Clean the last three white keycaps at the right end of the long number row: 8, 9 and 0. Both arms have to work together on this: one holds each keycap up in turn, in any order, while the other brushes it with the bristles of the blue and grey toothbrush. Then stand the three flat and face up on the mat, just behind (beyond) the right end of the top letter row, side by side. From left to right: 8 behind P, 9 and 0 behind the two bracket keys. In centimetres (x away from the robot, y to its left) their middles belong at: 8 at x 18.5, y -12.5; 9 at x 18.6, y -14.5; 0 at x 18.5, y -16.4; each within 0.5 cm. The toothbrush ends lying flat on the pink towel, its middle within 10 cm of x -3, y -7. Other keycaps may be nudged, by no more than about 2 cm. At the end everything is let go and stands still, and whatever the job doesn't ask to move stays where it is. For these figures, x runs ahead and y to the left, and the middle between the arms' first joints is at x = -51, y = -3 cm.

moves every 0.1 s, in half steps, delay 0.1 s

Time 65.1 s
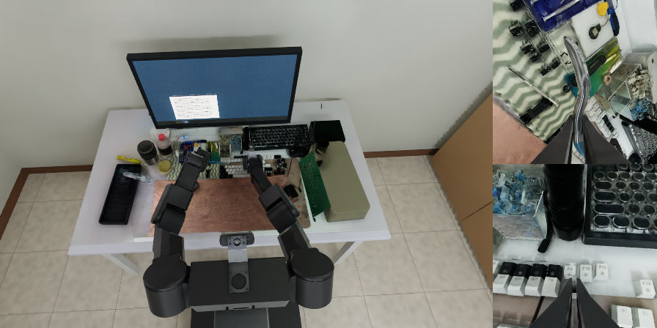C557 R502820472489562577599501514004e541766370 L445802455510583554543447573009e413760363

R512474516
R510476515
R508480514503500498525
R506486510503500498525
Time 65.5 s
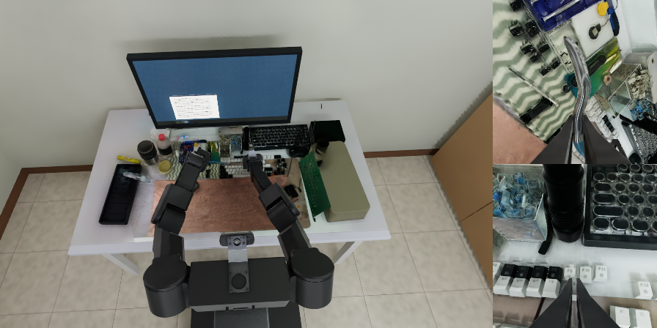C557 R502819473489563577599501513014e541765371 L445802455510583554543447573009e413760363

R509492506501502497515
R509494506e505488508
R509490506
R508488509504498495500
